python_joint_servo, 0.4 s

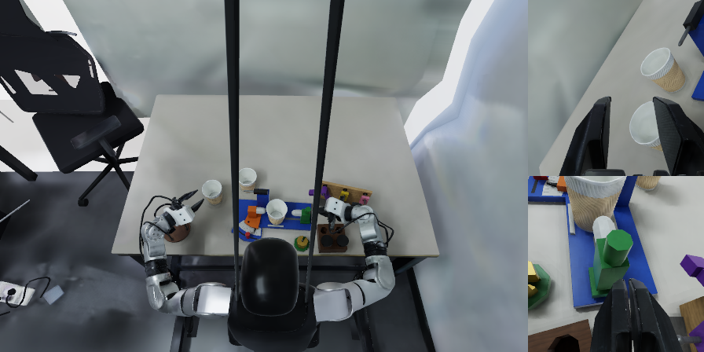R joints -32 -56 16 15 23 2 66, 323 -156 94, 32 78 -53, 95 -24 22, 0. L joints -11 55 22 9 -19 -20 -62, 319 238 192, 76 -62 -18, -55 -47 -69, 31. Camera -117 3 1061, 51 3 -86, 3 -100 -2
right.servo_j([-0.557, -0.982, 0.274, 0.256, 0.407, 0.036, 1.150])
right.gripper.move(0.000)
left.servo_j([-0.191, 0.967, 0.390, 0.150, -0.329, -0.347, -1.075])
left.gripper.move(0.031)

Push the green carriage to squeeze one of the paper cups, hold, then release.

right.servo_j([-0.568, -0.955, 0.320, 0.097, 0.401, 0.176, 1.036])
left.gripper.move(0.032)
